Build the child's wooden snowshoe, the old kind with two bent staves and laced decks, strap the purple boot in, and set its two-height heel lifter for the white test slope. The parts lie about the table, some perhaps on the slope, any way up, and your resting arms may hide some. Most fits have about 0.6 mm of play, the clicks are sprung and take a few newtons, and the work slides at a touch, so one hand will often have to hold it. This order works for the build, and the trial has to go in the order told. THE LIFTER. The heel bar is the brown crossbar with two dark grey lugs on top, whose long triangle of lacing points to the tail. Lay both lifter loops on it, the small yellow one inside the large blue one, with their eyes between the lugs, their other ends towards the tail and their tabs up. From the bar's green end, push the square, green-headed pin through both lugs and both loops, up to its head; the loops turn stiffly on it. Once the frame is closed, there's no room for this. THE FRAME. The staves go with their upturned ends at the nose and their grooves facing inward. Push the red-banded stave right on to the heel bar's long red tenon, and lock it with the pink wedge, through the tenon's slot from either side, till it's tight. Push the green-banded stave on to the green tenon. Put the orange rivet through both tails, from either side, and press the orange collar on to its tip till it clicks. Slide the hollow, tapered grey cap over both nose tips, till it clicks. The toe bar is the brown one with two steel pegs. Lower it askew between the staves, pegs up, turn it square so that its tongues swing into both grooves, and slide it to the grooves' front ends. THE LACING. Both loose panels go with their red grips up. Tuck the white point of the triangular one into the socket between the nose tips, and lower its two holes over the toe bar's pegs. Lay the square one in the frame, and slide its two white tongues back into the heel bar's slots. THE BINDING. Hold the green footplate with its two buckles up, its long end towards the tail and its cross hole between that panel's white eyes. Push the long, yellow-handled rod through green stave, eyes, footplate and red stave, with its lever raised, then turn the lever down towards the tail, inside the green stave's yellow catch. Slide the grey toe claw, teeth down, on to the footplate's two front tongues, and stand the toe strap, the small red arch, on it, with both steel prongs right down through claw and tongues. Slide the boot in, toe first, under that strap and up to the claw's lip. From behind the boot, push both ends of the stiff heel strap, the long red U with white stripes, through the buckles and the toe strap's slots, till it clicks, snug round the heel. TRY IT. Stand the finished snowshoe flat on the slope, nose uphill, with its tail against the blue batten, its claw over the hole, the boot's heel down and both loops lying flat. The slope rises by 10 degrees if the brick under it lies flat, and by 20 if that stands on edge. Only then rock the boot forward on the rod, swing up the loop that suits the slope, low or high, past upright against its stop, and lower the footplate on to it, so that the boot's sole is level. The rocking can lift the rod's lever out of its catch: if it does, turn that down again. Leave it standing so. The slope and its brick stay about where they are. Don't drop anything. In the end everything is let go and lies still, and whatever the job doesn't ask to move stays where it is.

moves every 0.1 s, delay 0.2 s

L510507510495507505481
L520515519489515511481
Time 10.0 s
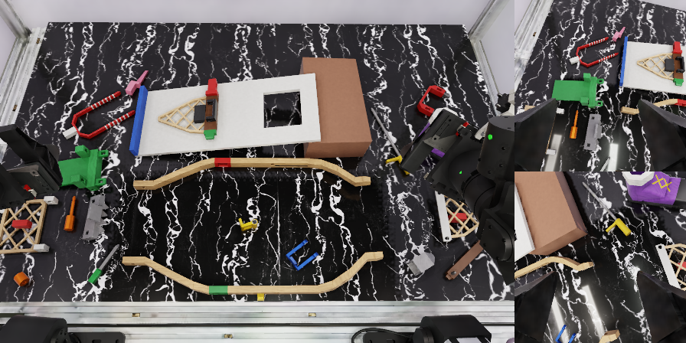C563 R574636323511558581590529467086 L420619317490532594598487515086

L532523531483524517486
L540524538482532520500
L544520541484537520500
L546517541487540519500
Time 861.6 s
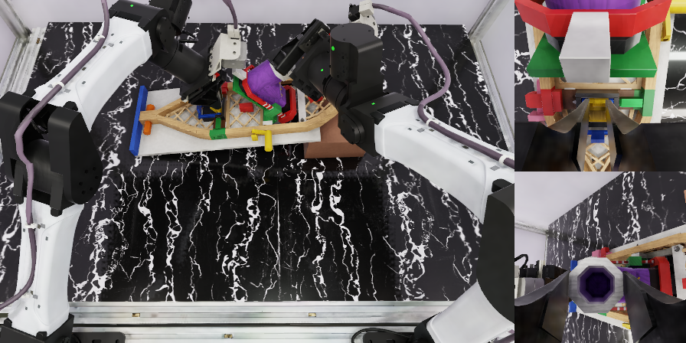C563 R515633373465533588569572501053 L487661369569572500500501400016

L503502500
L502502501
L502502500
L502501500
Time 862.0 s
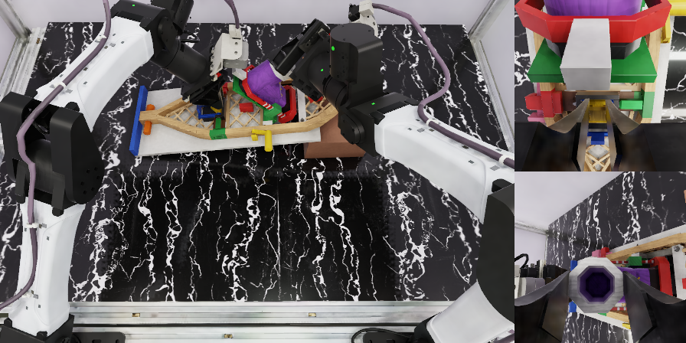C563 R515633373465533588569572501053 L487661369569572500499501400016

L501502500
hold
hold
hold
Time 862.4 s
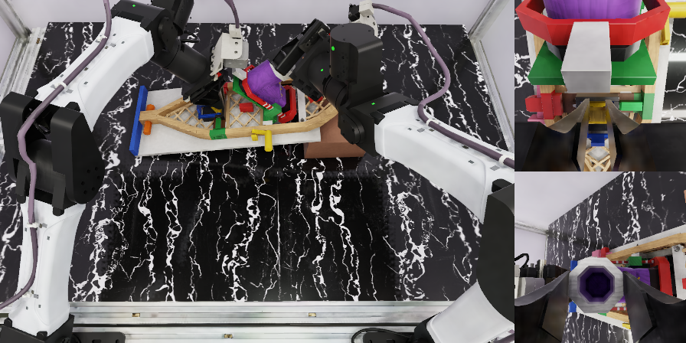C563 R515633373465533588569572501053 L488661369570571500499501400016

hold
hold
L499502500
L499502500
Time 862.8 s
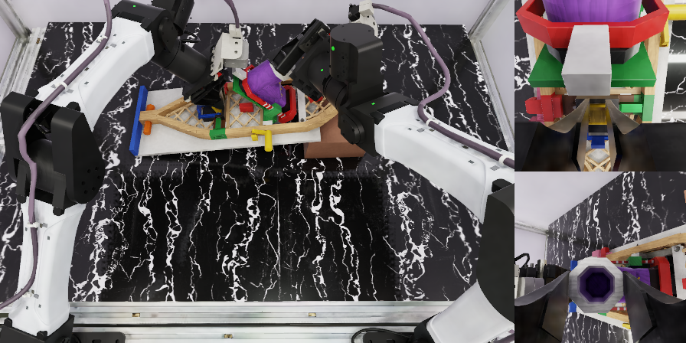C563 R515633373465533588569572501053 L488661369571570499499500400016

L499501500
L499501500
L498501500
L498502500500500501522
L498501500500500501522
L496502499499500502517
L492505497497499504500
L491506497497499505500
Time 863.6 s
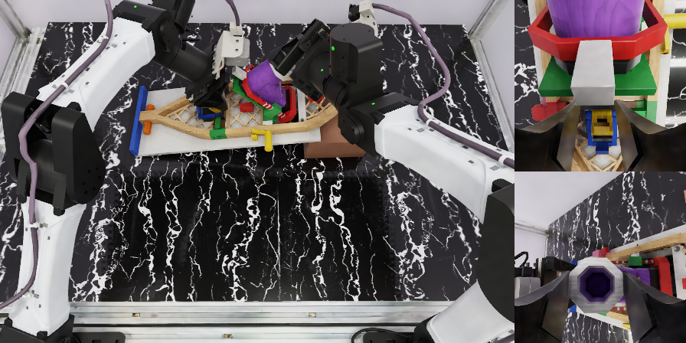C563 R515633373465533588569572501053 L490660370574568500497503400037

L491505497497498504500
L492505498498498504500
L491503500499498504500
L491502501500498503500
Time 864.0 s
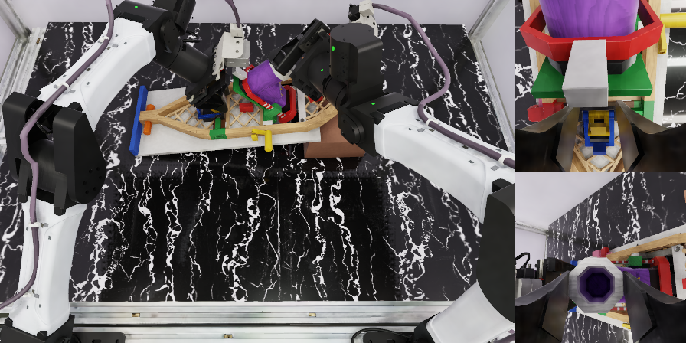C563 R515633373465533588569572501053 L490661369573568498497501400037

L485502501
L482501501
L483501500
L481499502
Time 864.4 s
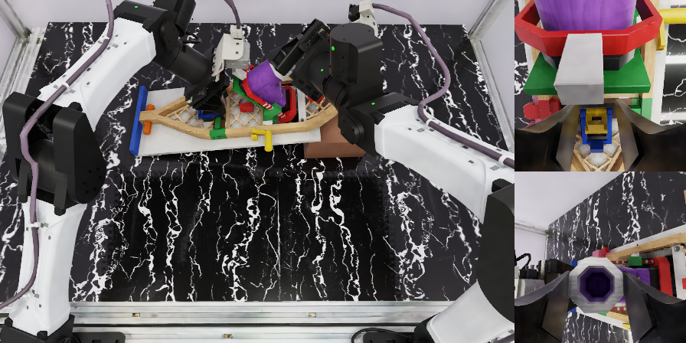C563 R515633373465533588569572501053 L489662368571570497497499400037

L482495503
L483495501
L484493500
L486493500
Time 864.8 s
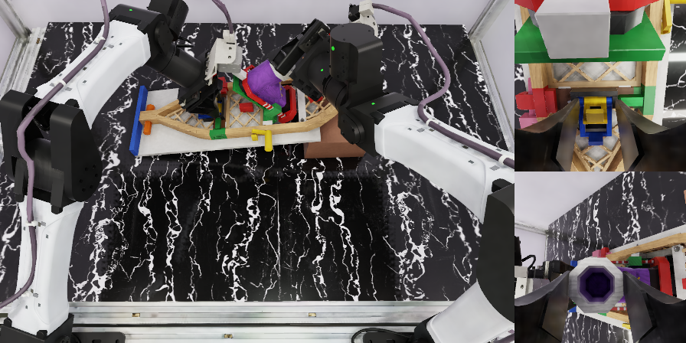C563 R515633373465533588569572501053 L485664369571570497497499400037

L487493500
L487491501
L488491500
L489491500
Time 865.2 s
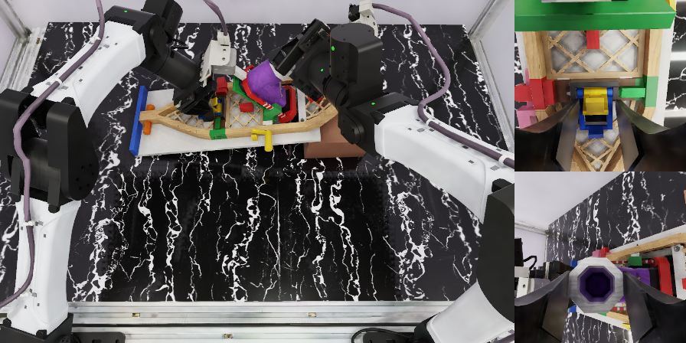C563 R515633373465533588569572501053 L483666369571570497497499400037

L490491500
L492490500
L493490500
L493490499
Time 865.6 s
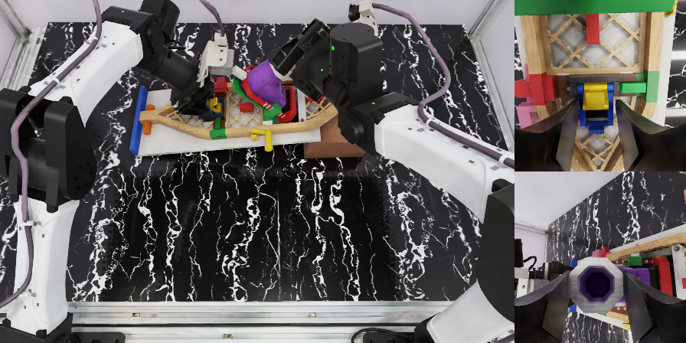C563 R515633373465533588569572501053 L482666369571570497497499400037

L493490499
L494490500
L497490502
L499492502
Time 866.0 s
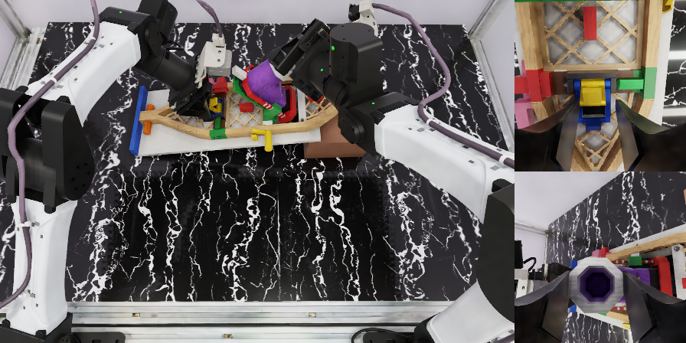C563 R515633373465533588569572501053 L480666368571571497498498400037

L501495501
hold
L501501501
L501502501
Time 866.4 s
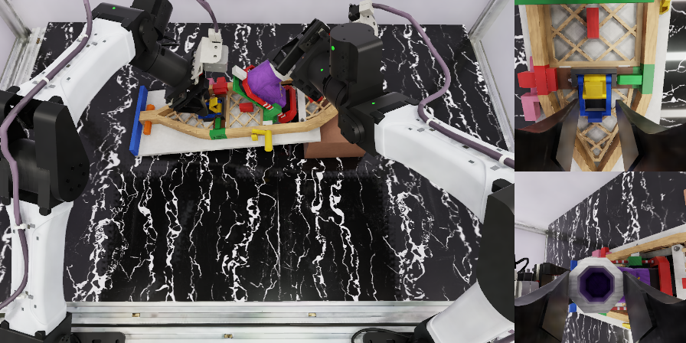C563 R515633373465533588569572501053 L480663369571570499498500400037

L501502501
L501502501
L501502501
L501502501
L501502501
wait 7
L503502500
L506502501
L506502501
L507502502
L509502502
L509503501
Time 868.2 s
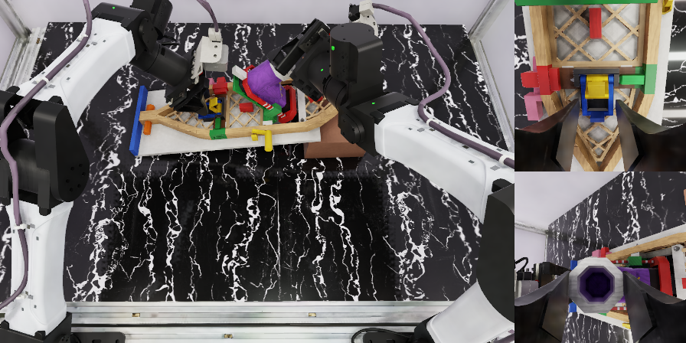C563 R515633373465533588569572501053 L480663369571570500498502400037

L508505500
L507506498
L506507498
L506506499
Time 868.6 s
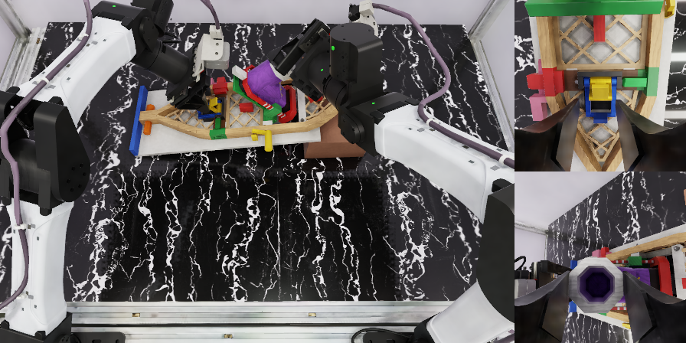C563 R515633373465533588569572501053 L480662370571570501499503400037

L506506498
L505506498
L504503499
hold
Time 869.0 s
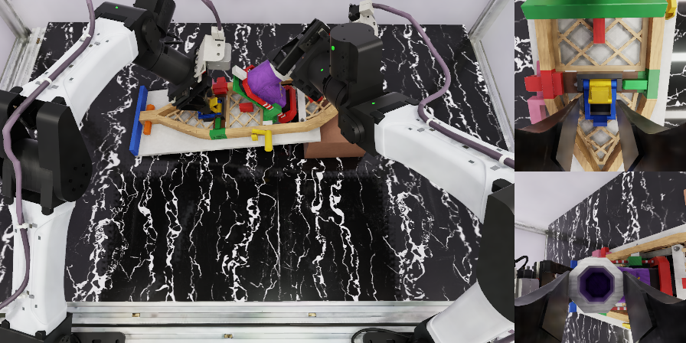C563 R515633373465533587569572501053 L481663370571570500498501400037

hold
hold
hold
hold
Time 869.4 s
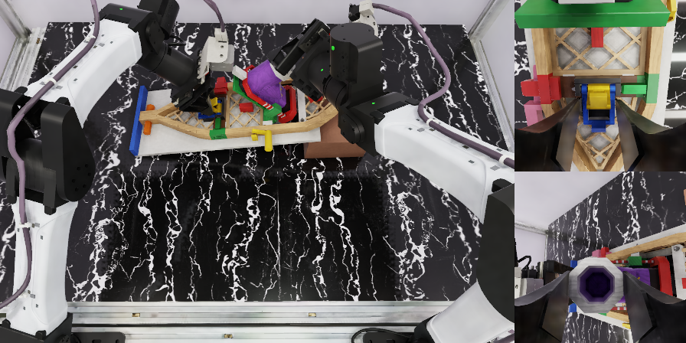C563 R515633373465533587569572501053 L482664370571570499498501400037

L499500500500500500481
L499500500499500500481
L499500500499500500486
L499500499499500500495
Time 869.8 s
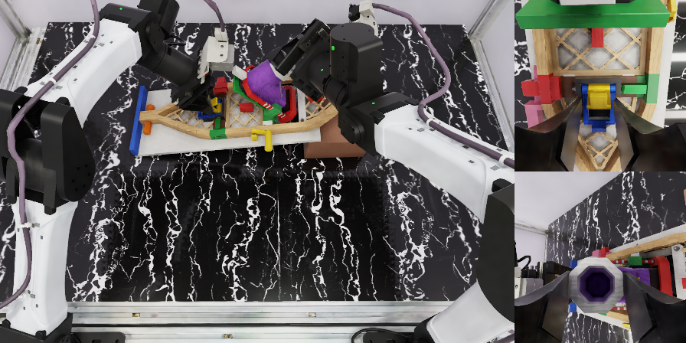C563 R515633373465533587569572501053 L482664370571570500498501400024

L499500499500500500495
L499500499500500500495
L499500499500500500505
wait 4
L501498499500500500508
L503497498
L506496498
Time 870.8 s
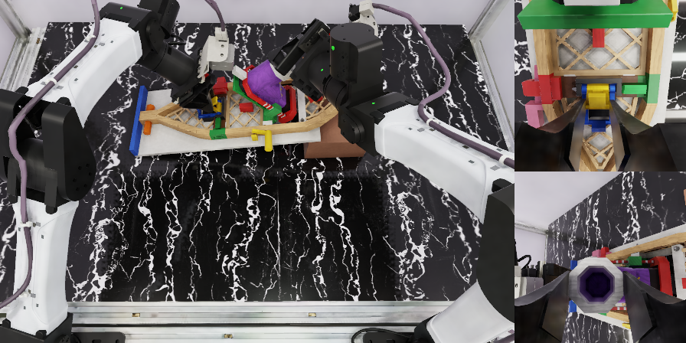C563 R515633373465533587569572501053 L482664370571570499498501400024

L509495498
L512494498
L515494498
L515494498
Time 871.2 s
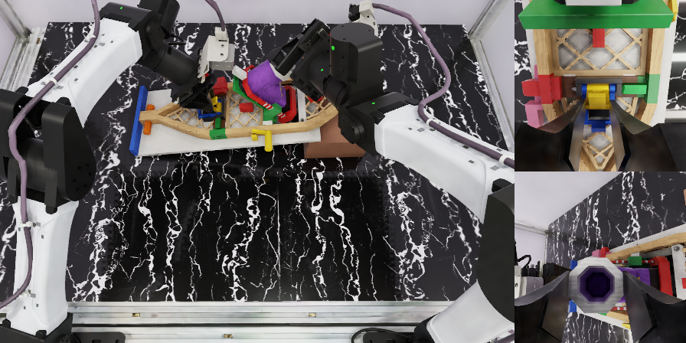C563 R515633373465533587569572501053 L482664370571570499499500400024

L517494499
L520494499
L521495499
L523496499501502498500
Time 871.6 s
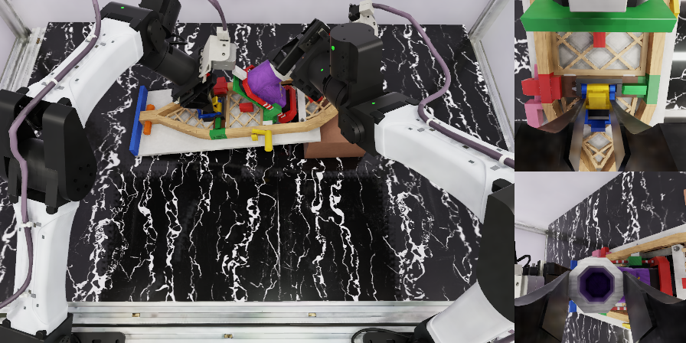C563 R515633373465533587569572501053 L482664370569572500500500400024

L522496499501503497500
L522496499501503496500
L522496499501503495500
L522496499501503495500
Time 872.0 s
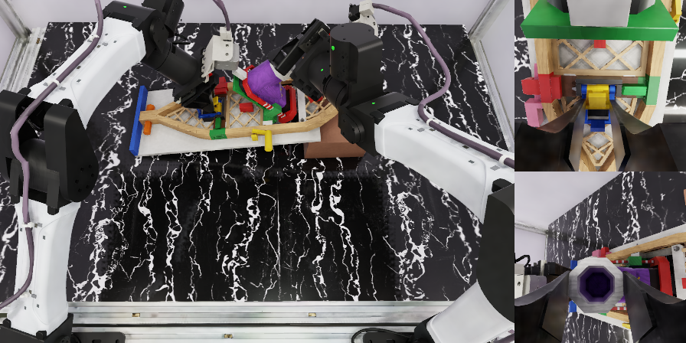C563 R515633373465533587569572501053 L482663370568573501501500400024

L522496499501503495500
L522496499501504495500
L521496499501504495500
L519497499501504496500
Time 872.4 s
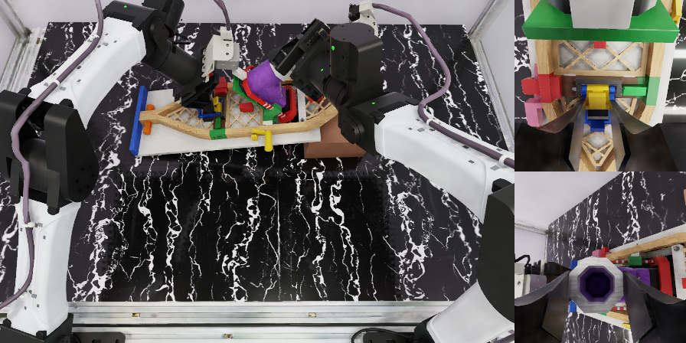C563 R515633373465533587569572501053 L483663370568573501502499400024

L518498499501504496500
L516498499501503496500
L514499499501503496500
L513499499501503496500
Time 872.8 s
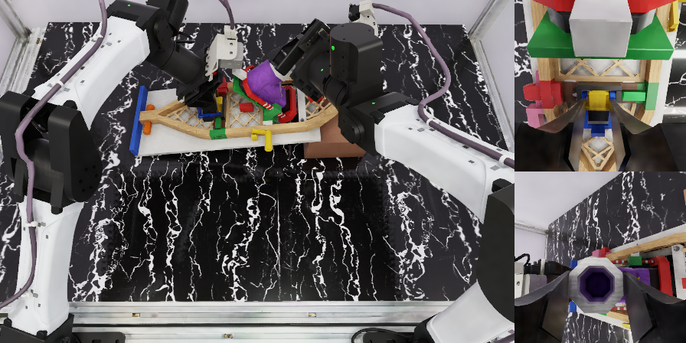C563 R515633373465533587569572501053 L485663370568573500501500400024

L512499499501503496500
L510499499500502496500
L508500499500502496500
L507500499500502497500
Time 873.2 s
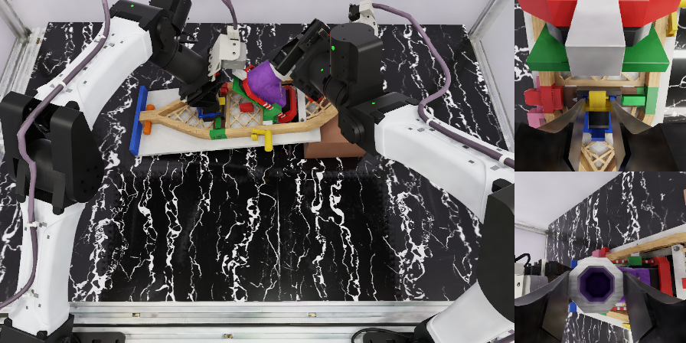C563 R515633373465533587569572501053 L486663370568573500500500400024

L505500499500501497500
L504499499
L502499499
hold
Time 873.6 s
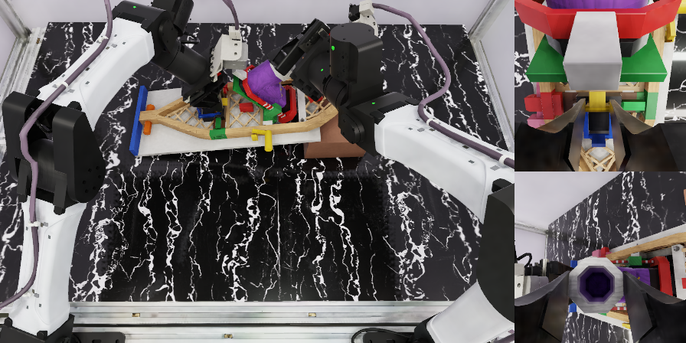C563 R515633373465533587569572501053 L487663370570571500499500400024

hold
hold
L498499499
L498499499
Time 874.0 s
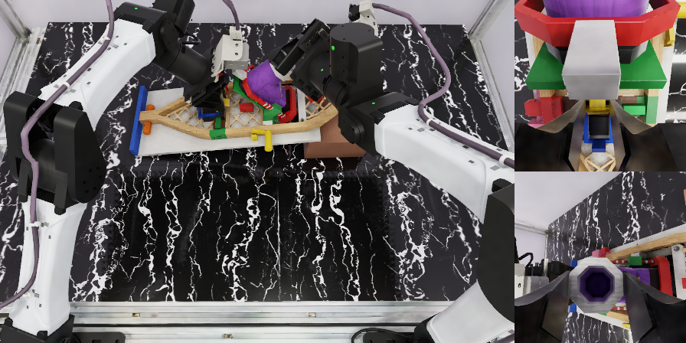C563 R515633373465533587569572501053 L488663370571570499498501400024

L497499499
L497499499
L496498499
L496498499
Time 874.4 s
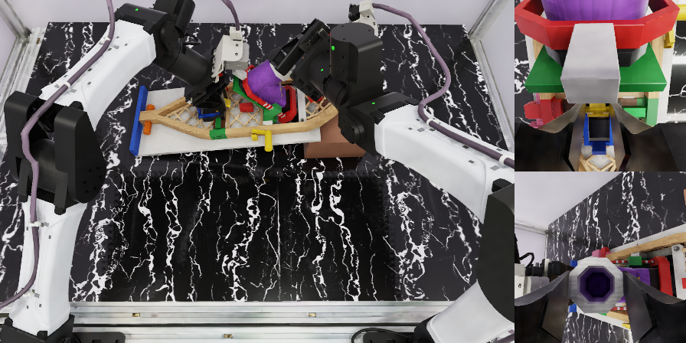C563 R515633373465533587569572501053 L489663370572570499498501400024

L496498499
L496498499500499502520
L496498499500499502520
L496498500500499502515
L492498503
L489497505
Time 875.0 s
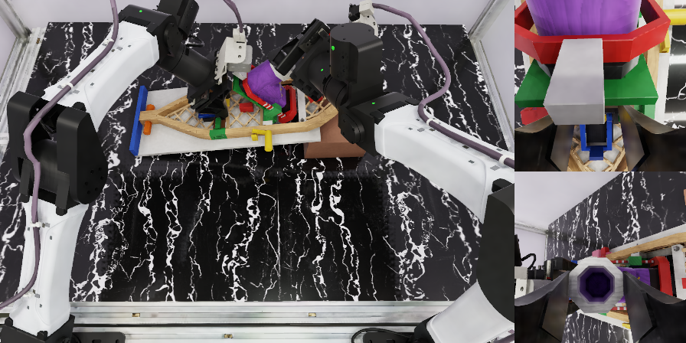C563 R515633373465533587569572501053 L491663368572570497496500400043

L489497504
L491497503
L493497503
L493497503
